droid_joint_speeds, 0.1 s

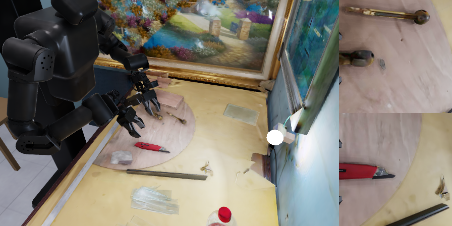R joints 7 -23 33 -135 -72 54 -78, 305 -65 110, 59 4 -80, 6 -100 0, 58. L joints 27 41 -10 -136 30 56 4, 290 179 36, 51 -32 -80, -53 -85 0, 44. Camera 638 -755 834, -21 75 -63, 96 28 1

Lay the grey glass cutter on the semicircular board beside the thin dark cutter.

[0.00, 0.00, 0.00, 0.00, 0.00, 0.00, 0.00, 0.45, 0.84, 0.17, 0.61, -0.43, 0.01, -0.58, -0.09, 0.56]
